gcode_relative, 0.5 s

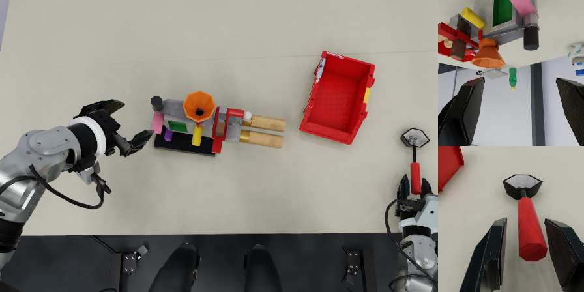R 303 -394 41, 96 -14 -25, -14 -99 -1, 33. L 325 145 239, 56 -43 -71, 62 79 1, 64. Camera 137 -6 823, 26 2 -97, 8 -100 0

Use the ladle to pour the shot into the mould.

T1 G91 G1 X0.0 Y-0.3 Z0.0 A0.0 B0.1 C-0.2 S2.5
T2 G91 G1 X0.0 Y0.0 Z0.0 A-0.1 B0.0 C-0.1 S63.1
